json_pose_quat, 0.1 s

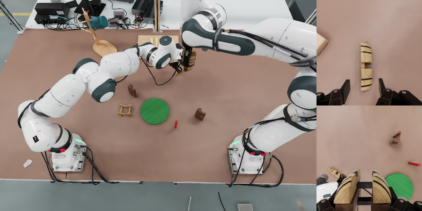R 362 -164 366, -2 -8 -100, -97 23 0, 83. L 537 -134 55, 18 -25 -95, -80 -59 0, 55. Camera -281 -27 1123, 44 2 -90, 2 -100 -1
{"right": {"position": [0.362, -0.164, 0.366], "rotation": [0.034, 0.618, -0.785, 0.024], "gripper": 0.083}, "left": {"position": [0.537, -0.134, 0.055], "rotation": [0.071, 0.882, -0.445, 0.137], "gripper": 0.055}}

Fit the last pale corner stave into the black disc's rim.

{"right": {"position": [0.360, -0.167, 0.368], "rotation": [0.031, 0.617, -0.786, 0.026], "gripper": 0.044}, "left": {"position": [0.535, -0.133, 0.054], "rotation": [0.070, 0.882, -0.446, 0.137]}}
